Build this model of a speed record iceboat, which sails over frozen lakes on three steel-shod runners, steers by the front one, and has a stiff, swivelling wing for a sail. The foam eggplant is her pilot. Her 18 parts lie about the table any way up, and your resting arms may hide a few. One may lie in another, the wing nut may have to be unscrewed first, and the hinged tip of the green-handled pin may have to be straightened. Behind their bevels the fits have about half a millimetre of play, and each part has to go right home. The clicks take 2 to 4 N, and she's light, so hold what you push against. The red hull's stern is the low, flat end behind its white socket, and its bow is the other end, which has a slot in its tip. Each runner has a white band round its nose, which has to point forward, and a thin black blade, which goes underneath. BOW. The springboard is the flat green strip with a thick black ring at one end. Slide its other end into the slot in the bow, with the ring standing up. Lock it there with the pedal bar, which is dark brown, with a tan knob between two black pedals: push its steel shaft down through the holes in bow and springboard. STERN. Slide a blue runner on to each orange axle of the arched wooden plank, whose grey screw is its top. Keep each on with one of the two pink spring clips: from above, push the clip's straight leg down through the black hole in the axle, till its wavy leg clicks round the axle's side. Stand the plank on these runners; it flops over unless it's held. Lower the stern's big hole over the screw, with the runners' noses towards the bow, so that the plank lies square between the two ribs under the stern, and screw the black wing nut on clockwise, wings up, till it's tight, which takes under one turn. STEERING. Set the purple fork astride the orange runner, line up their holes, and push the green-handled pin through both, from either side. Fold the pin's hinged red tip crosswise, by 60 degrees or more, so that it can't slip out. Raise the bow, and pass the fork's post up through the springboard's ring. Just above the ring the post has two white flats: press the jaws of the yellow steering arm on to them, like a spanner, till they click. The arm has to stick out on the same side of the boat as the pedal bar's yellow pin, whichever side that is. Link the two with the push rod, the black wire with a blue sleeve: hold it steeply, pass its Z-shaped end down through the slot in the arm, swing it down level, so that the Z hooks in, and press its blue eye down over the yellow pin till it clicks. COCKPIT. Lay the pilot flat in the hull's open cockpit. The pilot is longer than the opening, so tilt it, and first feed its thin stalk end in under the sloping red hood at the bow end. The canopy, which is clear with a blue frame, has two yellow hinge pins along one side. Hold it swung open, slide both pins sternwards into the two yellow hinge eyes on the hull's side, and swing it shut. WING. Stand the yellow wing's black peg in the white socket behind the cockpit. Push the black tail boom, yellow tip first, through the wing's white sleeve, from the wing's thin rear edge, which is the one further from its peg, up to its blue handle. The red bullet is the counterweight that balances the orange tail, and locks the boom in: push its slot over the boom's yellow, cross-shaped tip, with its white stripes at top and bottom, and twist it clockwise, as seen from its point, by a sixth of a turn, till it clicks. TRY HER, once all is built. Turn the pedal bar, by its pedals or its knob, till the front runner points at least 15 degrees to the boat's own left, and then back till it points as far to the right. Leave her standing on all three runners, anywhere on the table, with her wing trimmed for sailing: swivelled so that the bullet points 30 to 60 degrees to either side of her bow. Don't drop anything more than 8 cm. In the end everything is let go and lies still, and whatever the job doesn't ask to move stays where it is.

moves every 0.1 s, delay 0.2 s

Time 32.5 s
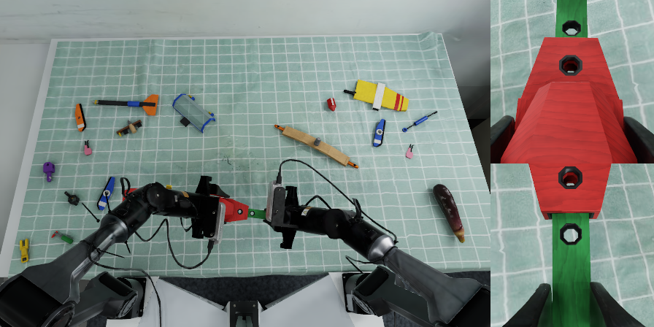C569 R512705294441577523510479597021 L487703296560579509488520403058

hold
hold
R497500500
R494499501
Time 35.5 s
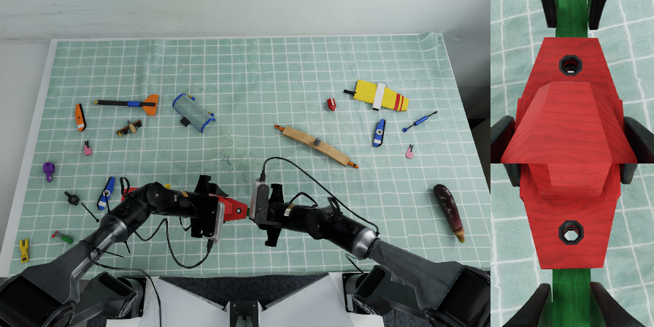C569 R503705295441577524511478597021 L486704297559580509488521403058

R495498499500499502500 L502499498
R495497499 L502499498
R496496499 L502499499
R496495499 L503498499
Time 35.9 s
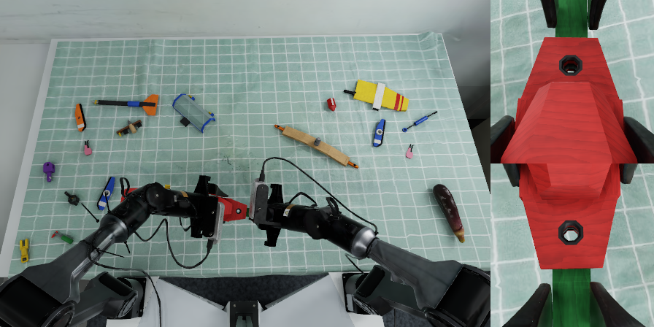C569 R503705295441577524511479597021 L486704297559580509488520403058

R496495499 L503498499
R496496499 L502498499
R496496499 L502499499
R496496499 L502499499
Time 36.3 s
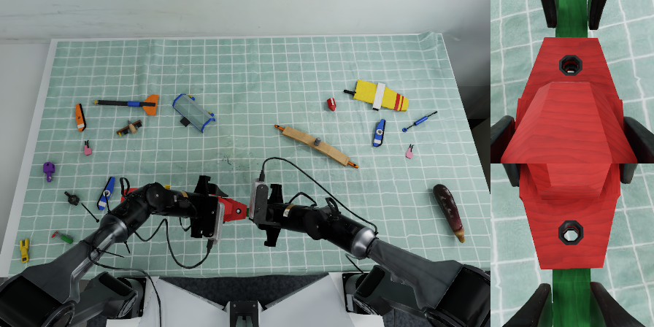C569 R503705295441577524511479597021 L486704297559580509488520403058

R496496499 L502498499
R496496499 L502499499
R496496499 L502499499
R496496499 L502499499
R496496499 L502498499
R496496499 L502498499
R496496499 L502499499
R499497499500500500500 L502499499
R502498499 L502499499
R502498499 L502499499
R501498499500500500517 L502499499
R501498499500500500517 L502499499
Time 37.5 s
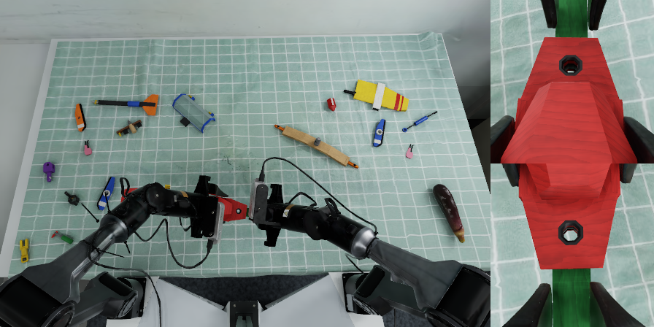C569 R503705295442578524511479597021 L486704297559580509488520403058

R502499499500500500509
R502498499 L497501502
R503499500 L495503502
R503499499 L495503502
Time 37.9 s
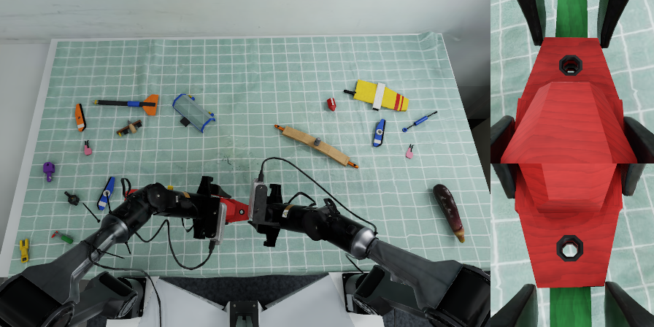C569 R503705295442578524511478597038 L488703296562578508488520403058

R502499499 L496503502
R502500499 L496502501
R502501499 L497502501
R502501499 L498501501
R502502499
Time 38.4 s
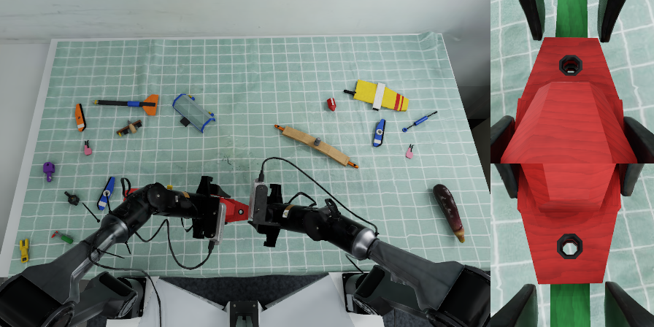C569 R503704295441577524511478597038 L487703296561579509487520403058

R502502500
R501502500
R501502499
R501502499
hold
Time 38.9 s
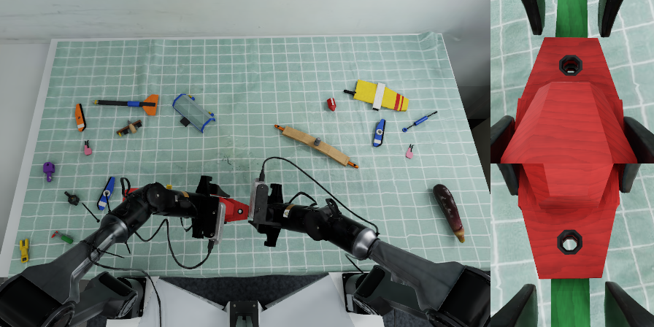C569 R503704295441577524511478597038 L487703297560579509488520403058

hold
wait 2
R502496499 L495501503499497504490
R505493498 L490501507499494507490
R511483496 L484501516501489511490
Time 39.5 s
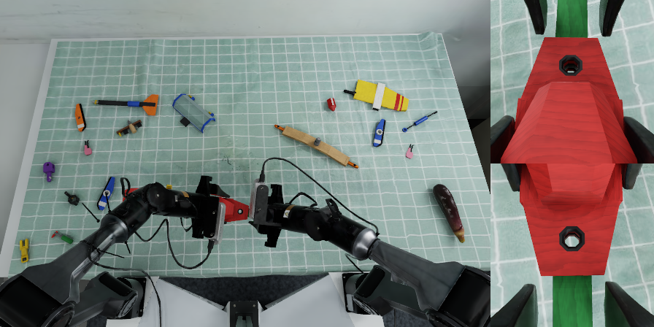C569 R503704294441577524511478597038 L487703297560579509488520403058

R517475495 L479501524504485514490
R518467500500503500500 L480501528507484513490
R516460507500504501500 L482500531509484511490
R512463511501505501500 L487498528509487507490
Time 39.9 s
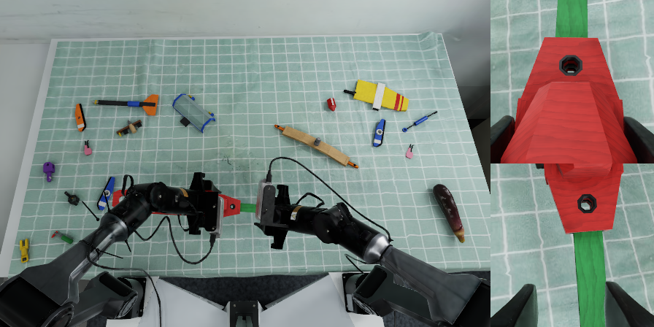C569 R508698292441578523511480597038 L479705301545588516499518402058

R512463514501506501500 L492496529510487505490
R513462517501507501500 L494496531512487504490
R513462518501508501500 L496496531512488503490
R516463520501509500500 L501495533514489501490
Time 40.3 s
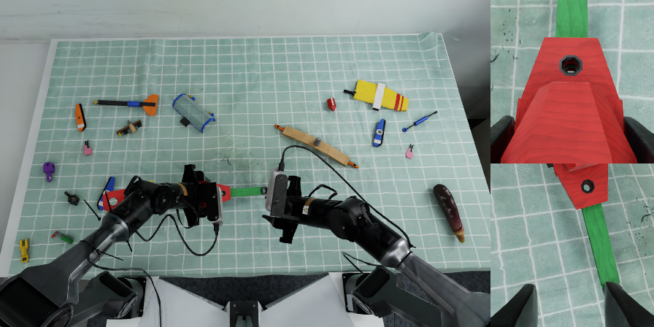C569 R512688296442577526516480597038 L475705308535589528510526404058

R519464521500510499500 L507494534515490499490
R520467520500510499500 L511492533515492497490
R520473517501510499500 L523491531516495493490
R520480516501511498500 L534489529517498489490
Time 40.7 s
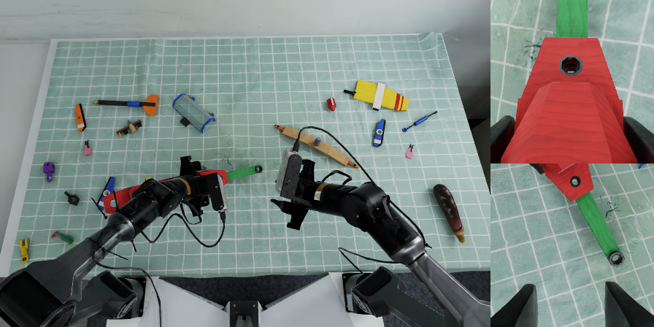C569 R517676302445577532526480594038 L473704317528586543522538410058

R514486511501508498500 L531491520513501490490
R508491507501505499500 L537494509509505488490
R503494504 L543498500506509487490
R502494504 L546501496504510486490
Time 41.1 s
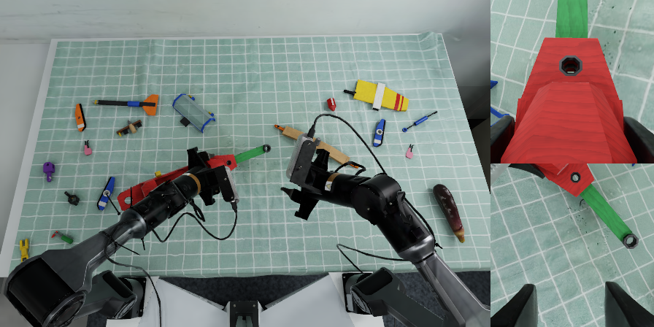C569 R522671306450579536534480592038 L481702326533575558530550418058

R501494504 L545505487500512487490
R501494503 L543509480497513488490
R501495503 L540511476495513489490
R500497502 L537514471492514490490
